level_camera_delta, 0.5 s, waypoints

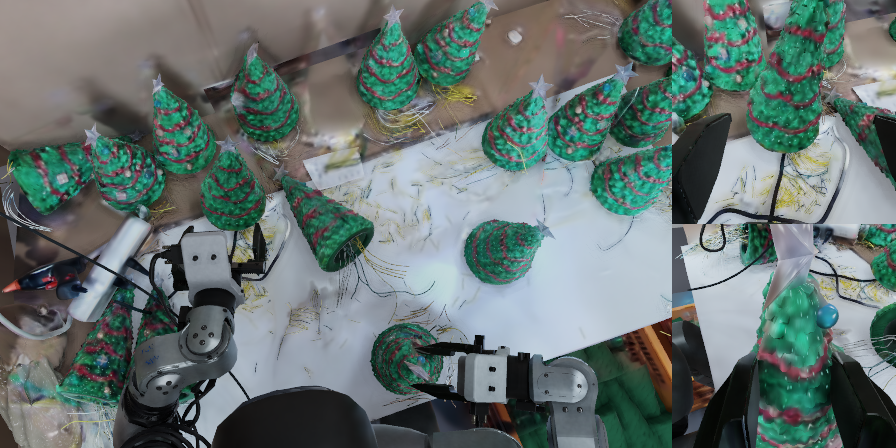R 103 700 -23, -92 39 8, 9 -1 100, 33. L -146 698 149, -3 48 88, 100 0 3, 81. Camera 855, 0 97 22, 100 0 0

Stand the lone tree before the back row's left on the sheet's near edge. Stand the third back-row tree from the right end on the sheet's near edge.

R496539484499499499532 L500500500500500500501
